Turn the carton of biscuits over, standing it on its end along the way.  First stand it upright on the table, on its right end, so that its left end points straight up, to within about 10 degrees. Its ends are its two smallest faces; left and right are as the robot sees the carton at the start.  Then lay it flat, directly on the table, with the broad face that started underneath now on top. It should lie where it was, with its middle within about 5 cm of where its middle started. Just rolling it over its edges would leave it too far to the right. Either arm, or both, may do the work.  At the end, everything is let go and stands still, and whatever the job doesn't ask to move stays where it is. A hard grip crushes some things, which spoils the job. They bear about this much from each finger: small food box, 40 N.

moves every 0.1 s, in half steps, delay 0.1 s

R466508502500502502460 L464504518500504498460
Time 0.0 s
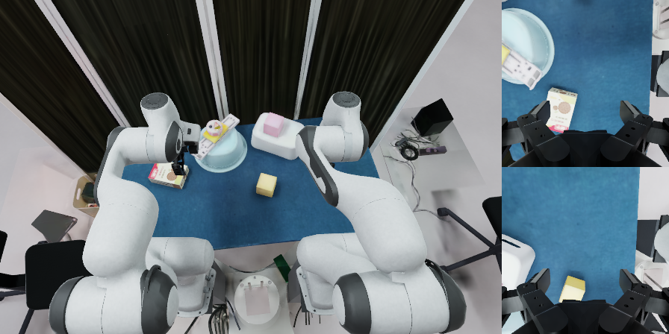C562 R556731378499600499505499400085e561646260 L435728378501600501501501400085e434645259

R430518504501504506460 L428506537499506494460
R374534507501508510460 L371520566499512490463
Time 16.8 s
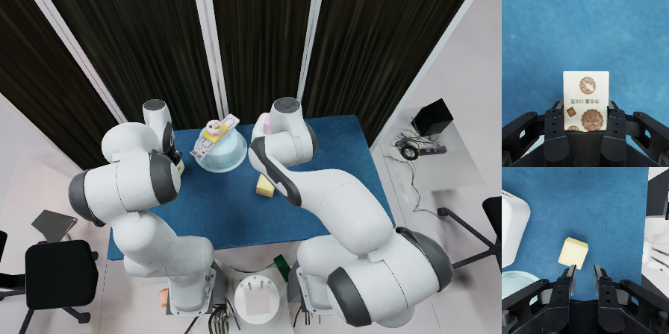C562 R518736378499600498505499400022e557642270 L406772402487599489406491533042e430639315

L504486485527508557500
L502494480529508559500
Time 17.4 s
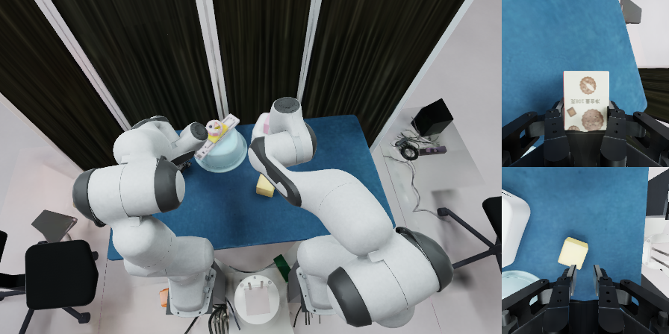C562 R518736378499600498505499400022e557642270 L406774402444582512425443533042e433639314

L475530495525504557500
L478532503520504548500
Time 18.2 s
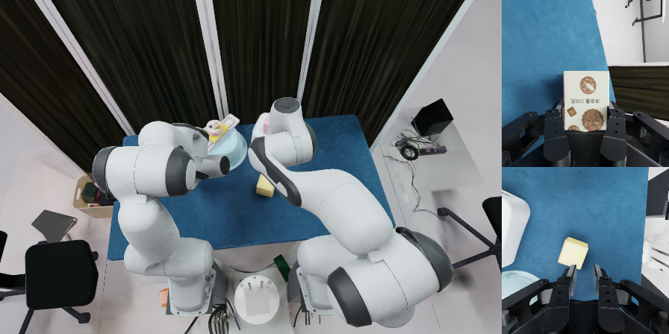C562 R518736378499600498505499400022e557642270 L404781399421556524449418526042e437643327

L485492512503498506500
L485494512503498506500
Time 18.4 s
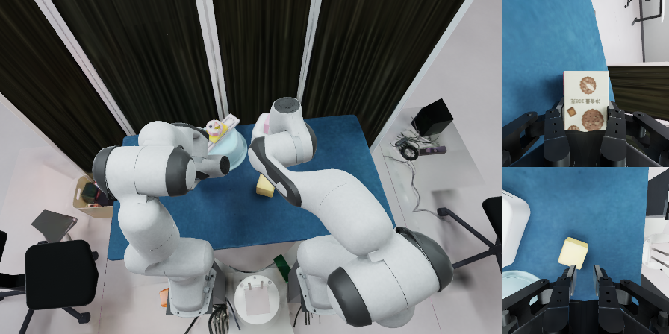C562 R518736378499600498505499400022e557642270 L403780399421556525450417526042e437643327

L489496507
L492498503
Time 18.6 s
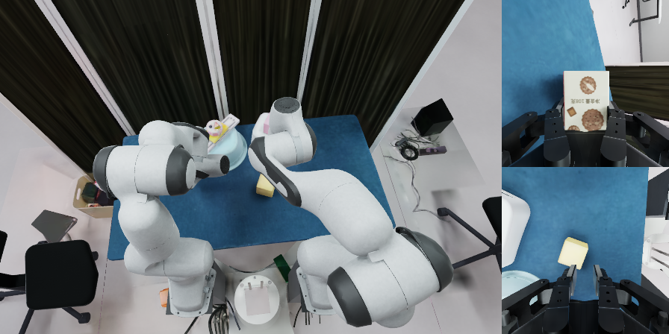C562 R518736378499600498505499400022e557642270 L402780400420555525451417525042e437643327

hold
hold
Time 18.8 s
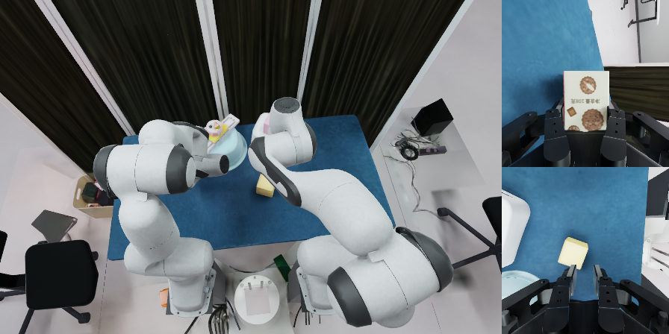C562 R518736378499600498505499400022e557642270 L401780401419554524451416525042e437644328

L504496500
L504496500
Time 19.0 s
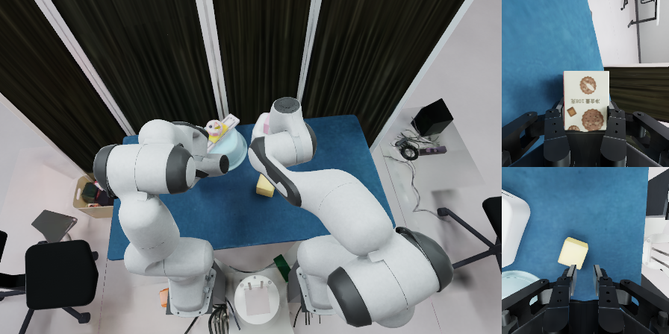C562 R518736378499600498505499400022e557642270 L401780401419554524451416525042e437644328

hold
hold
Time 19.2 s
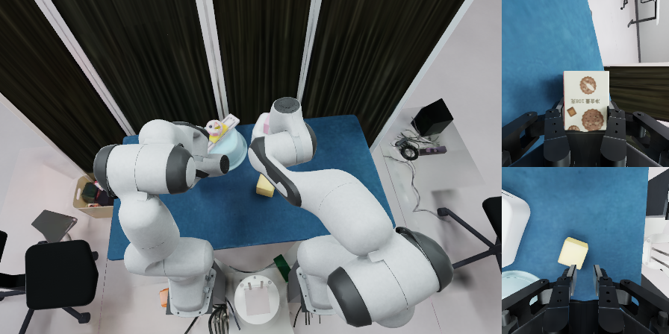C562 R518736378499600498505499400022e557642270 L402780401419554525452416525042e437644328

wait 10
L502504496
L503508496
L503508496500500500538
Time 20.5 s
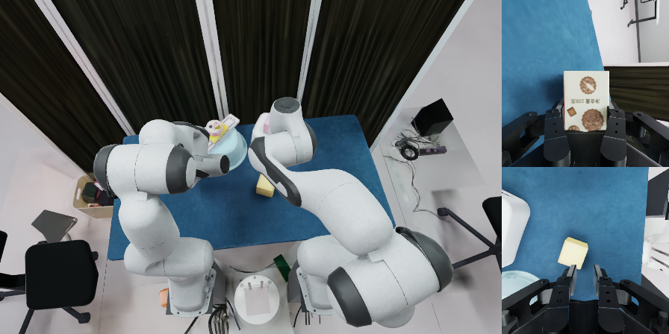C562 R518736378499600498505498400022e557642270 L402780401419554525452416525042e437644328

L503508496500500500538
L503508496500500500535
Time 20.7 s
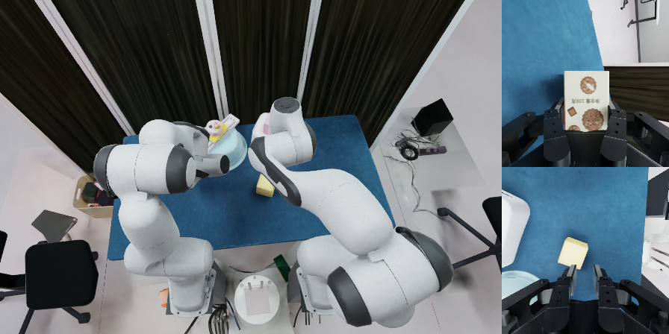C562 R518736378499600498505498400022e557642270 L402780401419554525452416524051e437644328

L503510496500500500522
L503510496500500500508
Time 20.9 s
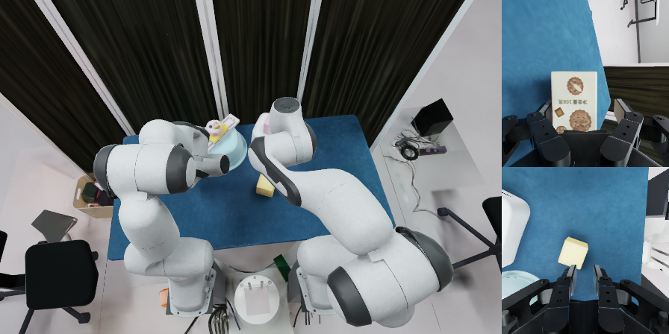C562 R518736378499600498505498400022e557642270 L402780401419554525452416524076e437644328

L503510496
L503510496
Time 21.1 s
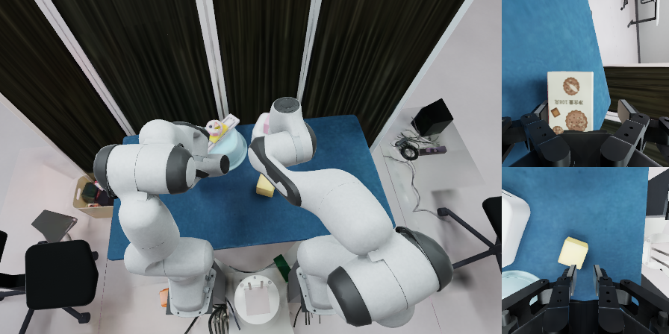C562 R518736378499600498505498400022e557642270 L402780401419554525451416524080e437644328

L503510496
L504508498
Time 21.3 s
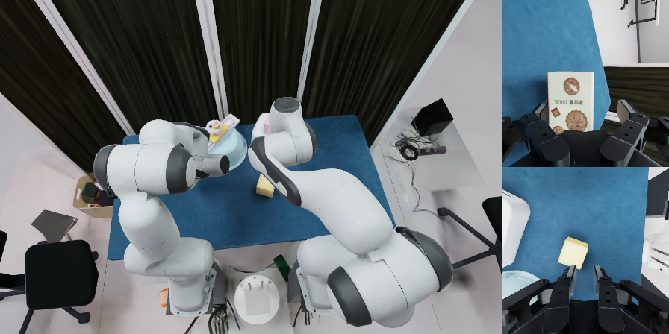C562 R518736378499600498505498400022e557642270 L402780401419554525451416524080e437644328

L502508498
L502506500
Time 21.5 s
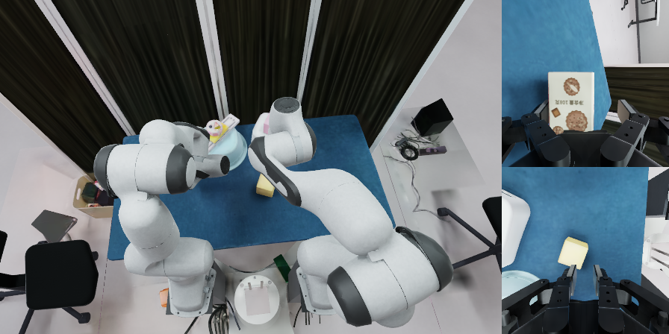C562 R518736378499600498505498400022e557642270 L402781400419554524451416524080e437644329

L500504502
L504512502
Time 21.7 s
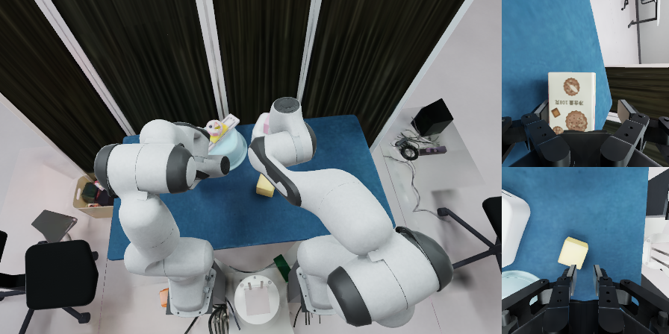C562 R518736378499600498505498400022e557642270 L402781400419554524451416524080e437644329

L508522501
L514532498
